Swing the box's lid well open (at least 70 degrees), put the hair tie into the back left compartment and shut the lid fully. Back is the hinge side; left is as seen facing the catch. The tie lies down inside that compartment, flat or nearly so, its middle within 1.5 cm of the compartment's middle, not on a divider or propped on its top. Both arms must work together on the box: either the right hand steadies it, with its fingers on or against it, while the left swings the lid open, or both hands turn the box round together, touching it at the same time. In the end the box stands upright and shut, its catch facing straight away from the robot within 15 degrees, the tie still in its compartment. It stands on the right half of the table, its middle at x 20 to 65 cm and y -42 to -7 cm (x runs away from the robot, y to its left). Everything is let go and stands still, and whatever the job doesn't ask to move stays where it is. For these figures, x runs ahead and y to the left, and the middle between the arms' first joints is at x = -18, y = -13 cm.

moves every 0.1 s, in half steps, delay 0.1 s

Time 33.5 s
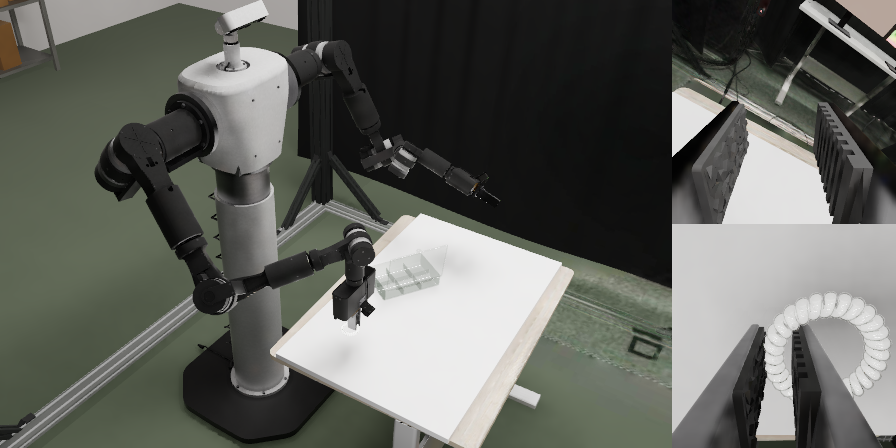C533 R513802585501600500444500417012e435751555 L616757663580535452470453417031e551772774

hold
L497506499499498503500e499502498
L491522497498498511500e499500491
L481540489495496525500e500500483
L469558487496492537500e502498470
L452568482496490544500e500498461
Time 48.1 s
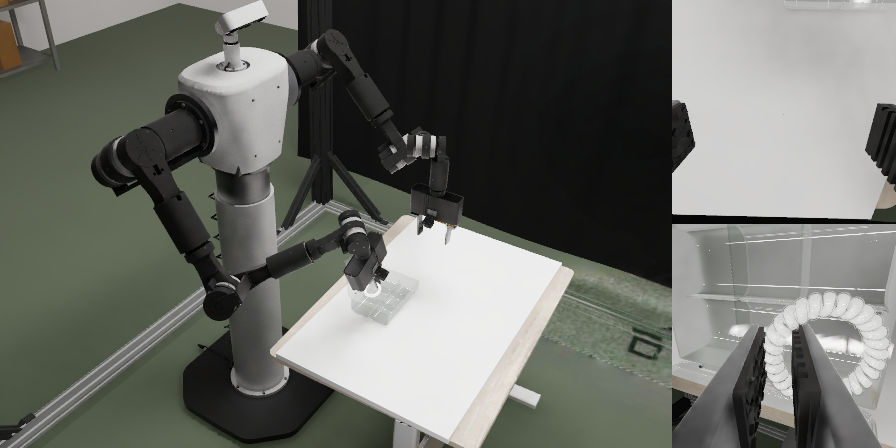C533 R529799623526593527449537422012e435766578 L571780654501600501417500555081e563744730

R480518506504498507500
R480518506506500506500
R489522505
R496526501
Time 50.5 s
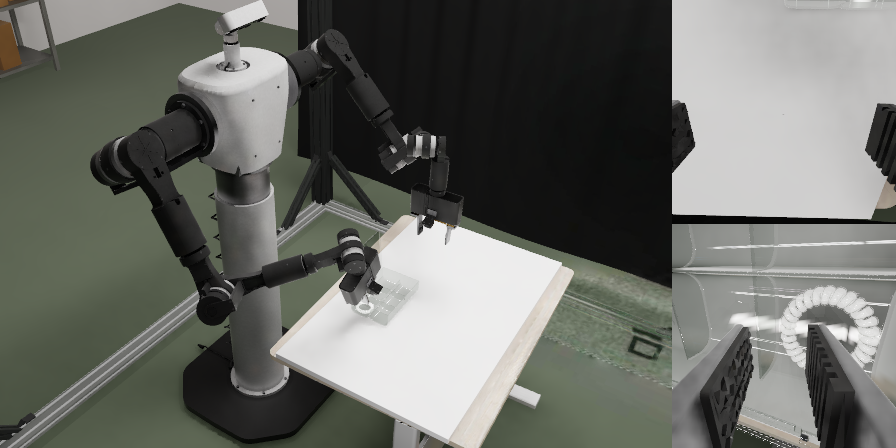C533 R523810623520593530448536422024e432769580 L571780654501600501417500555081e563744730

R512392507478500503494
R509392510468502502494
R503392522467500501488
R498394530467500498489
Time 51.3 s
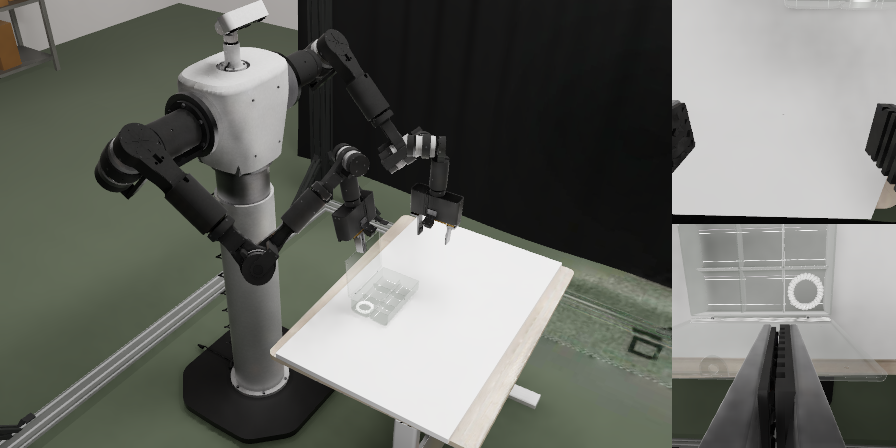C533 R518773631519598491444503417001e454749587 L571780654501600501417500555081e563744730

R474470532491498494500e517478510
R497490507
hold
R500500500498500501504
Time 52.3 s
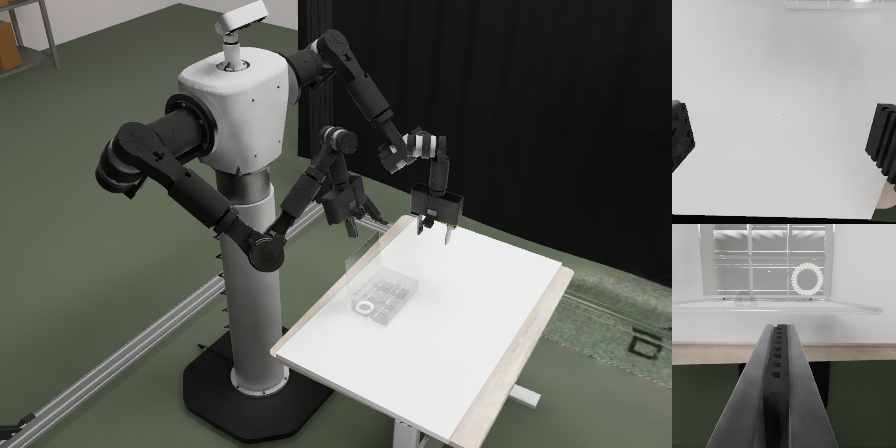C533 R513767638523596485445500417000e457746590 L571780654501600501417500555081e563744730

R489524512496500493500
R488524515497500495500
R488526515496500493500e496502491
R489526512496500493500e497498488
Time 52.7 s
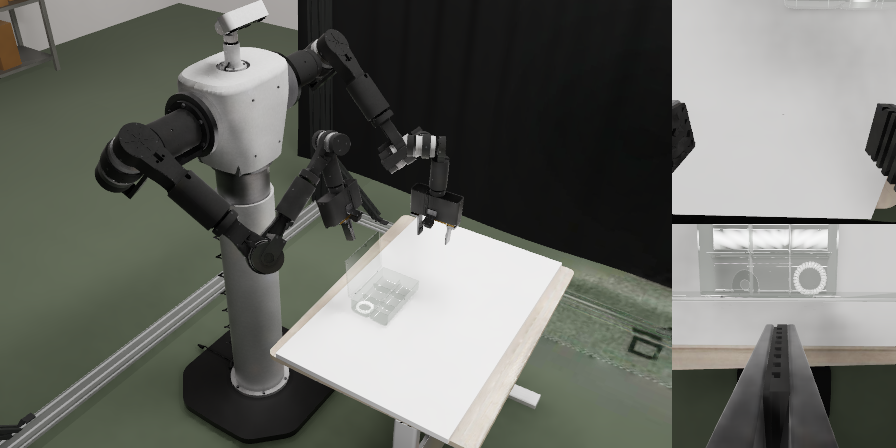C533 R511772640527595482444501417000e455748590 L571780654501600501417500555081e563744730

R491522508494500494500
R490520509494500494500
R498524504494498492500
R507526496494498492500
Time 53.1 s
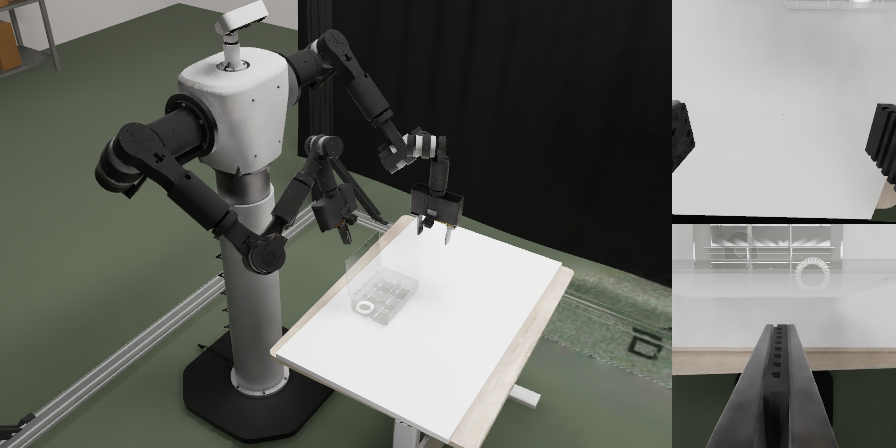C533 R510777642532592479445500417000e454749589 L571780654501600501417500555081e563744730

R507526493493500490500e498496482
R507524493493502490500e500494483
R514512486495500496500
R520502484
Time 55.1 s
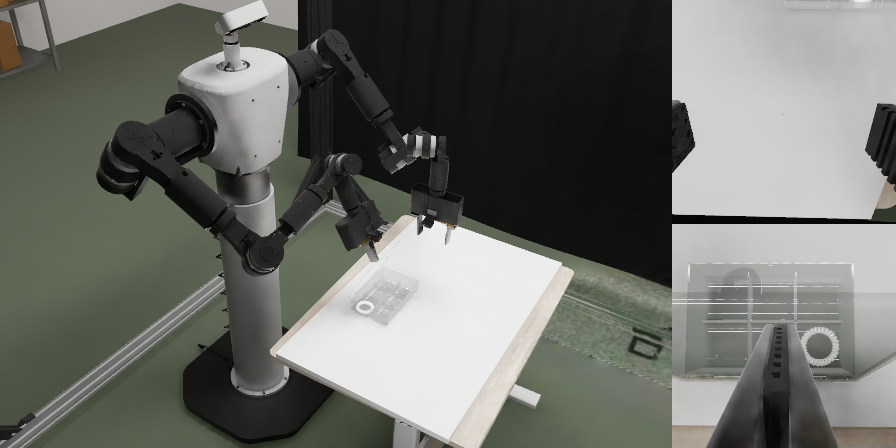C533 R529783630538589475445501417000e455744580 L571780654501600501417500555081e563744730

R520516484
R519514485
R519514485
R514510488
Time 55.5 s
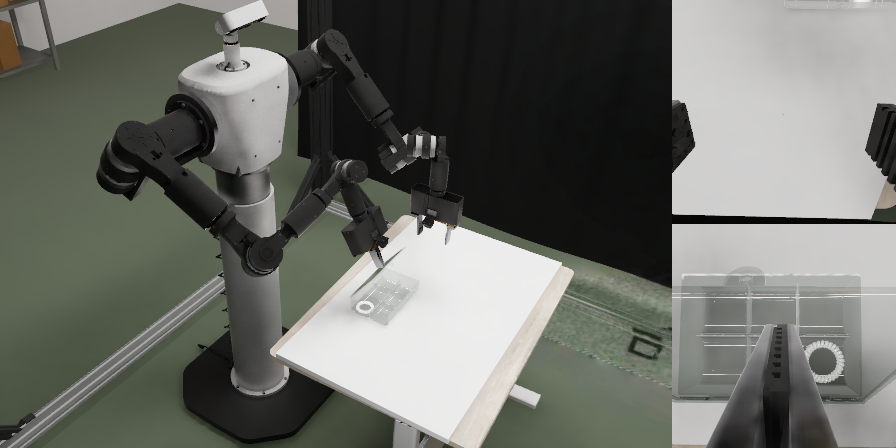C533 R533786628538589475445501417000e455744580 L571780654501600501417500555081e563744730

R512514489
R515518490
R515522487
R515522487
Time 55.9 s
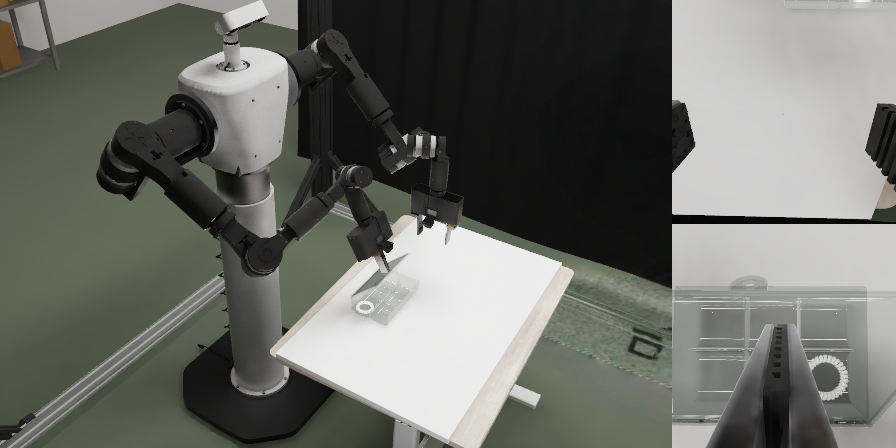C533 R536789626538589475445501417000e454744579 L571780654501600501417500555081e563744730

R514522488
R510516491
R509518492e502496496
R512522492
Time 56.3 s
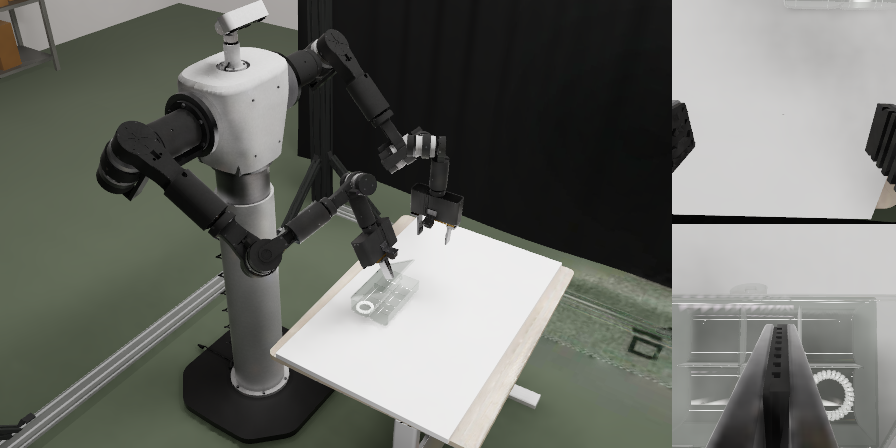C533 R539793623538589475445501417000e454744579 L571780654501600501417500555081e563744730

R512524489
R512524489
R507516493
R506518494
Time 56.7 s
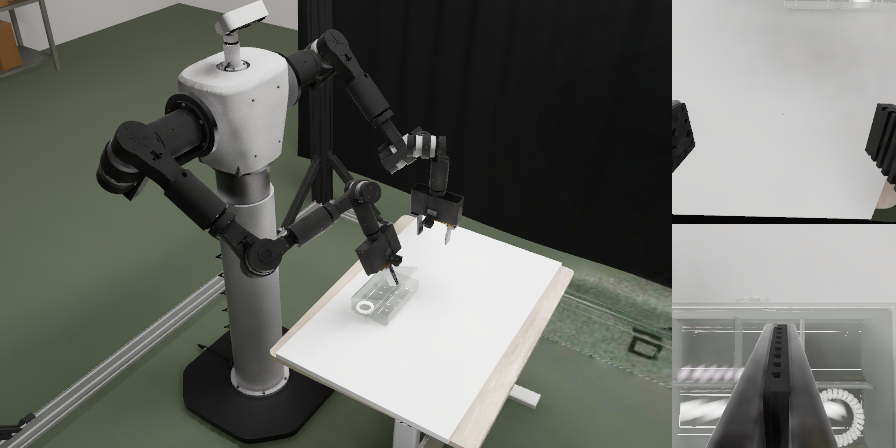C533 R542797622538589475445501417000e454745579 L571780654501600501417500555081e563744730

R508522494
R507522496
R505518497
R505518497
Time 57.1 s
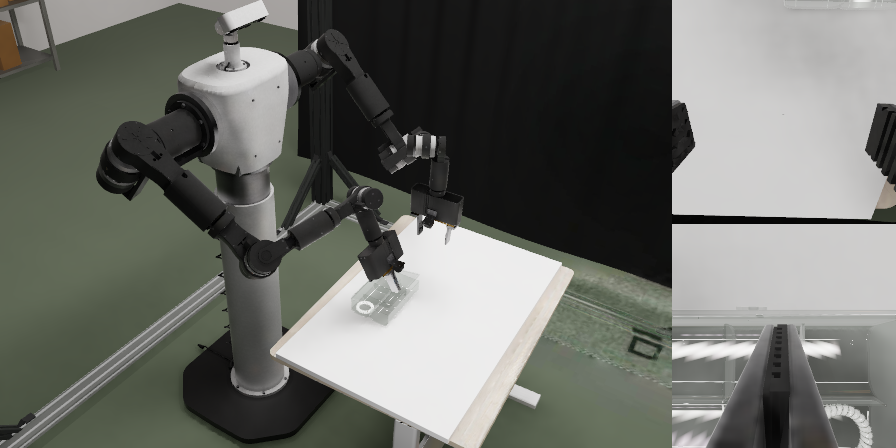C533 R543801620538589475444501417000e453746579 L571780654501600501417500555081e563744730

R502516496
R501512497
R500510500
R500510500
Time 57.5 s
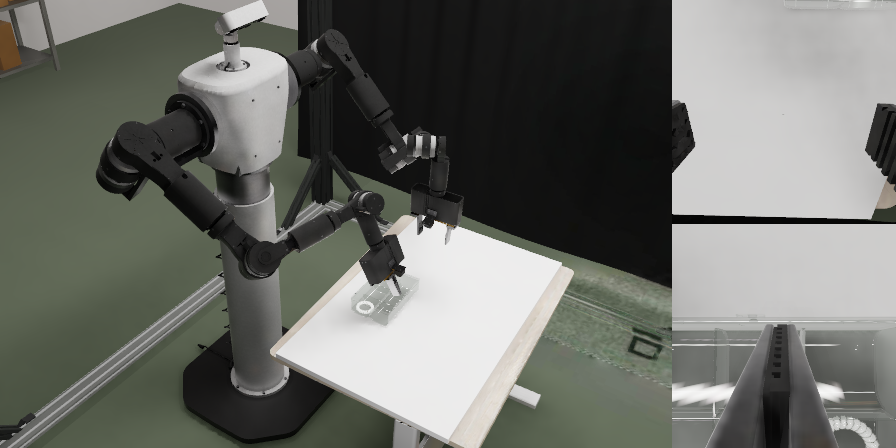C533 R544804619538589475444501417000e453746580 L571780654501600501417500555081e563744730

R500510500
R499508498
R497506499
R498504501
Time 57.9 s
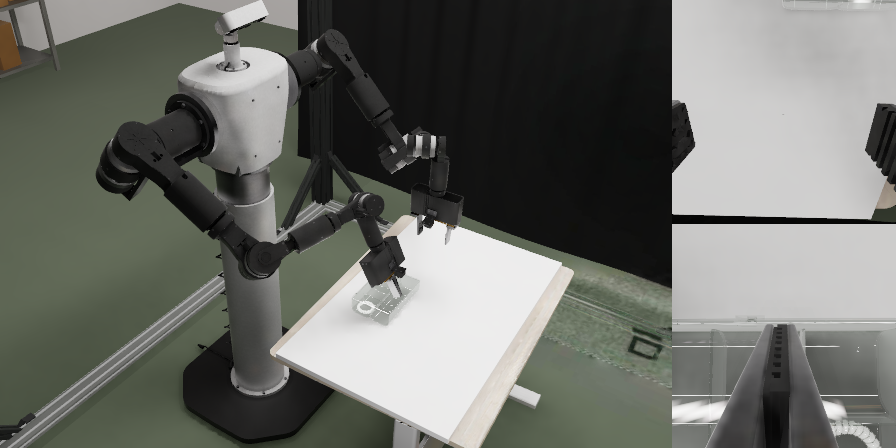C533 R545805619539589475444501417000e453747580 L571780654501600501417500555081e563744730

R498480501
R498458501
R484444477508500512540
R472434454515500522540
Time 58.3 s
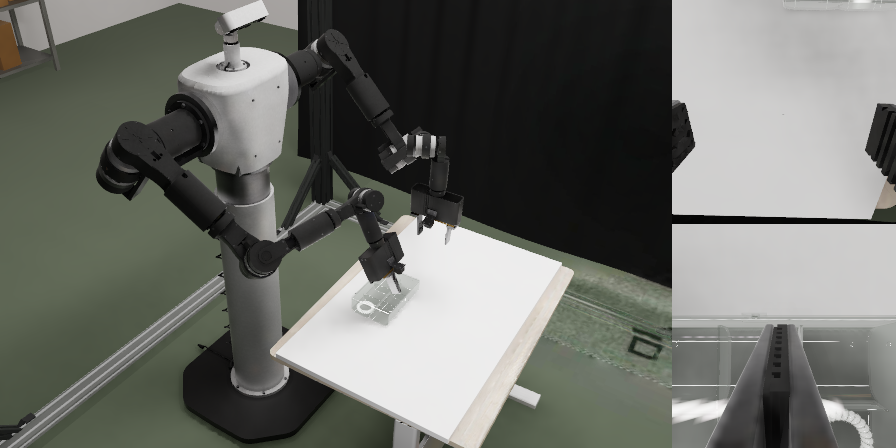C533 R543801620536590476445500417007e453745578 L571780654501600501417500555081e563744730

R464432428517502525540
R455434422517502525540
R453436416517502525530
R454436418517502525512
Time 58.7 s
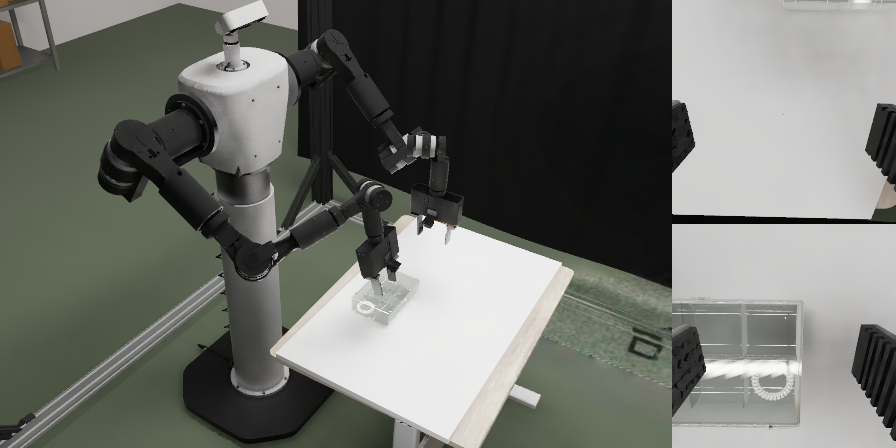C533 R533788607518598488445500416073e453738568 L571780654501600501417500555081e563744730

R454436418516504523500
R453436419515502522500
R475462449508502512500
R497488481
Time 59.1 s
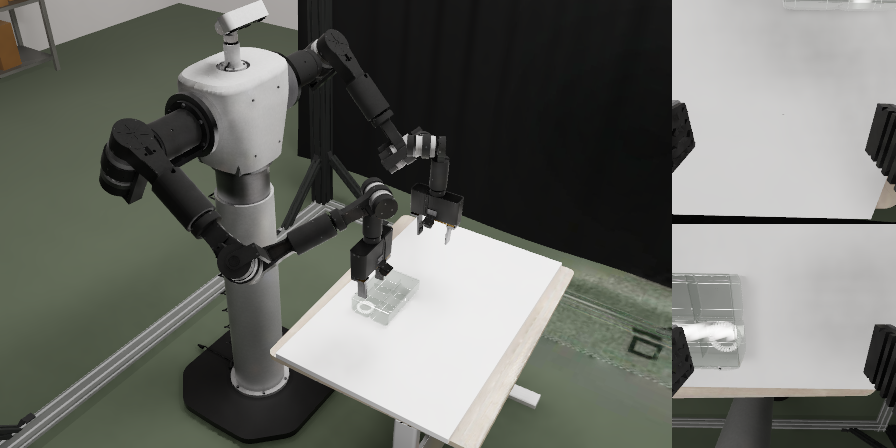C533 R523775591501600499445500416079e450732557 L571780654501600501417500555081e563744730

hold
hold
hold
hold
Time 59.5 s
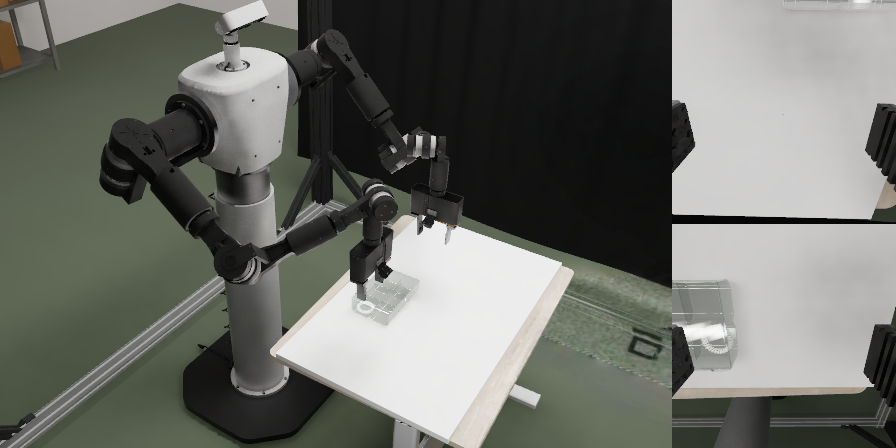C533 R523775589500600499444499417079e450731556 L571780654501600501417500555081e563744730

hold
hold
hold
hold
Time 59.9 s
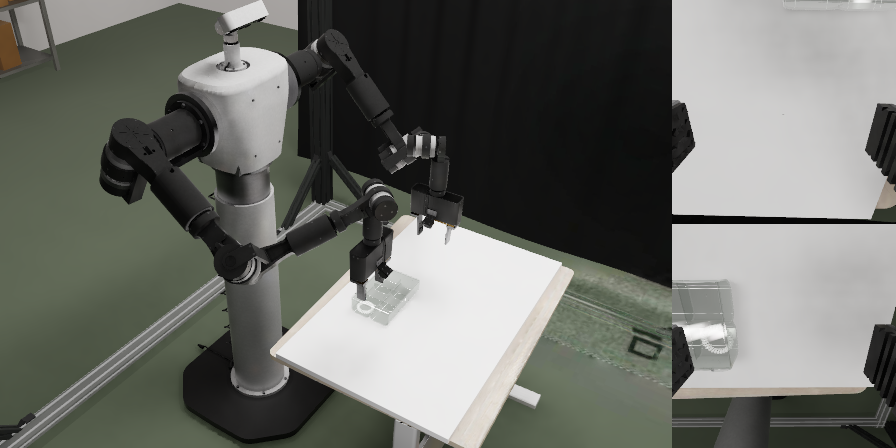C533 R523775589500600499444499417079e450731556 L571780654501600501417500555081e563744730

hold
hold
hold
hold
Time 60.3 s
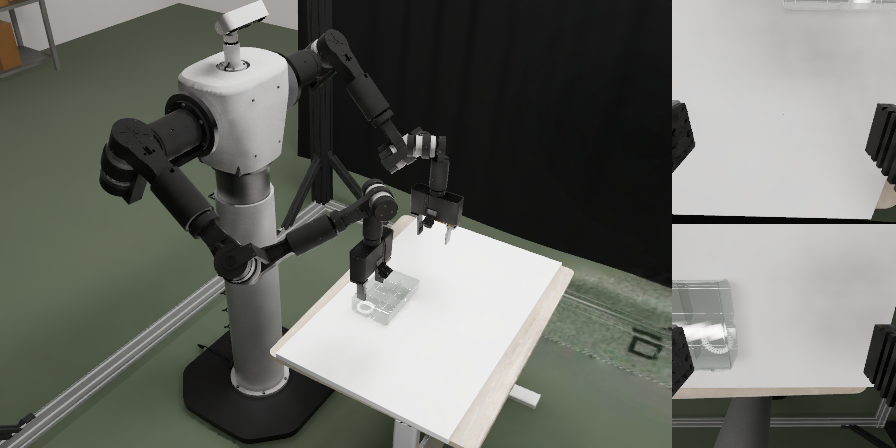C533 R523775589500600499444499417079e450731556 L571780654501600501417500555081e563744730

hold
hold
hold
hold
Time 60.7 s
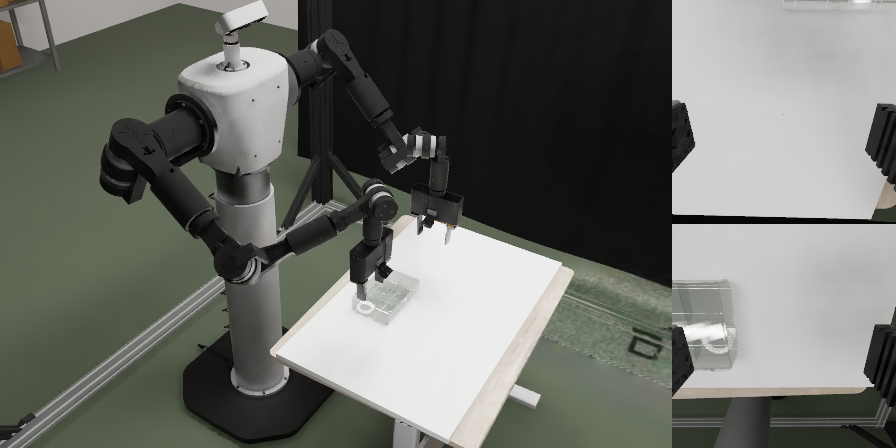C533 R523775589500600499444499417079e450731556 L571780654501600501417500555081e563744730

done
